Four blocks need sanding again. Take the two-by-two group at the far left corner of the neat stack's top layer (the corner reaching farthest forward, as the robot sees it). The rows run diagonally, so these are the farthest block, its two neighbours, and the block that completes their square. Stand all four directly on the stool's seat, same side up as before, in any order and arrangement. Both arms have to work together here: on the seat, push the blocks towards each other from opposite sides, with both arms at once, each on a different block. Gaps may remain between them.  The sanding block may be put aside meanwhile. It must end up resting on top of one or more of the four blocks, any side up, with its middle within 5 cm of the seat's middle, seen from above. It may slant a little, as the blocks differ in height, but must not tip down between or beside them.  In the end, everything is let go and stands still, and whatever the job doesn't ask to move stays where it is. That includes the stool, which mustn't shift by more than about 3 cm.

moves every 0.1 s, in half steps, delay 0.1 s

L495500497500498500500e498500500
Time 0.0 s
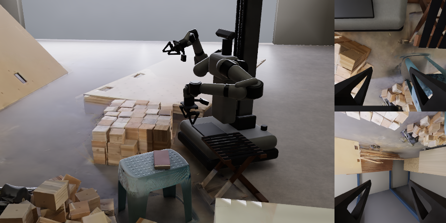C520 R495596783413538468535501407089e564633849 L529673684503600506532505406089e603614643

L480498480499490502500e496498499
L464496464499480502500e492496500
L445494448499470504500e484496500
L431490433497462505500e478496502
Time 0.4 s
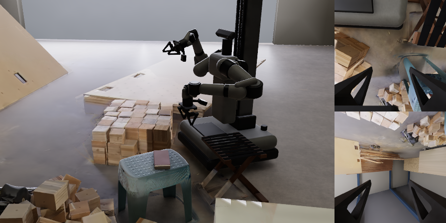C520 R495596783413538468535501407089e564633849 L525673678503600506542504409089e601614643

L422488421497458505500e473494501
L420488411495454505500e468490502
L418486403496450507500e466486503
L418482399494448508500e464482503
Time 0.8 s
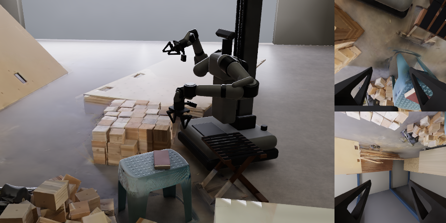C520 R495596783413538468535501407089e564633849 L511672662500600505568504427089e596612644

L425482393493446506500e458478507
L431480392491448504500e456474507
L437476390489448505500e455470509
L446472392487450505500e455468511
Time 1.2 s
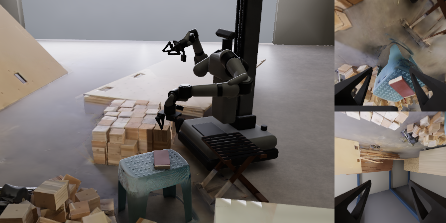C520 R495596783413538468535501407089e564633849 L499671640499600499590501457089e588608645

L455468396487454505500e458464513
L464466400484456504500e460464514
L472462406483460504500e463464516
L479458417483466504500e469464516
